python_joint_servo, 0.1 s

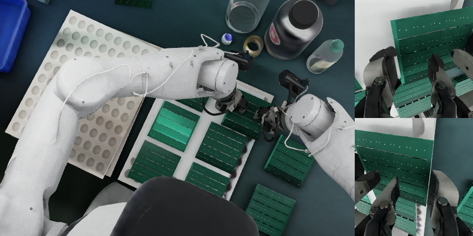R joints 6 -58 -34 -77 52 21 38, 446 -121 48, 1 36 -93, -2 -93 -36, 38. L joints 6 -82 19 -59 -47 28 -39, 447 -39 48, -1 -37 -93, -3 -93 37, 39. Camera 181 18 1255, 14 6 -99, 41 -91 0
right.servo_j([0.098, -1.017, -0.597, -1.339, 0.907, 0.369, 0.661])
right.gripper.move(0.038)
left.servo_j([0.112, -1.438, 0.327, -1.038, -0.821, 0.495, -0.682])
left.gripper.move(0.039)

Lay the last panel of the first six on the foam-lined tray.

right.servo_j([0.076, -1.084, -0.576, -1.281, 0.923, 0.374, 0.664])
right.gripper.move(0.037)
left.servo_j([0.107, -1.405, 0.334, -1.031, -0.815, 0.459, -0.707])
left.gripper.move(0.037)
